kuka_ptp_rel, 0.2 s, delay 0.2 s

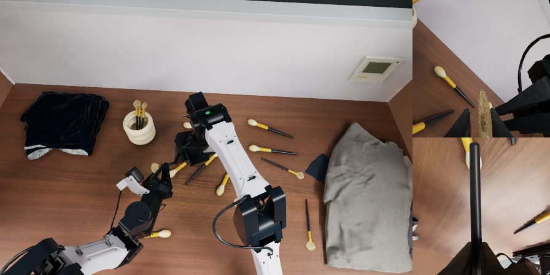R joints 27 131 128 -80 -30 87, 380 35 159, -15 49 -86, -86 -49 -13, 6. L joints -38 89 19 65 -26 -55, 350 79 174, 98 -19 -7, -5 -60 80, 15. Camera 65 -45 903, 47 0 -88, 5 -100 2

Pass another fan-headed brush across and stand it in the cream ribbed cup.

R: GRIP(0.0)
L: PTP_REL {A1 0.01, A2 -0.11, A3 0.09, A4 -0.15, A5 0.01, A6 0.00}
L: GRIP(12.3)
